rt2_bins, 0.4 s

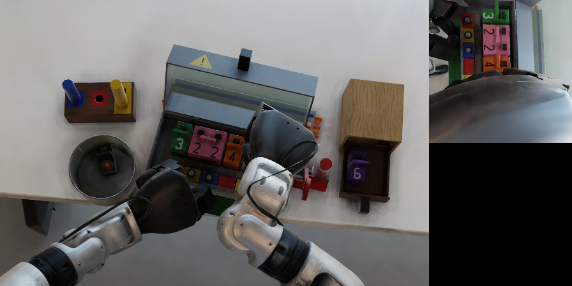R 330 -17 105, 21 44 -87, 97 -23 12, 3, tips -28 79 130, -25 86 122, -56 38 53. L 275 85 21, 34 -9 -94, 12 -98 14, 0, tips 27 81 123, 26 87 120, 58 42 50. Camera 44 21 1020, 30 2 -95, 5 -100 0

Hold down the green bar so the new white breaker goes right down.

0 127 130 124 128 128 128 255 128 128 128 128 128 128 128 128 128 128 128 128 128 128 128 255 128 128 128 128 128 128 128 128 128
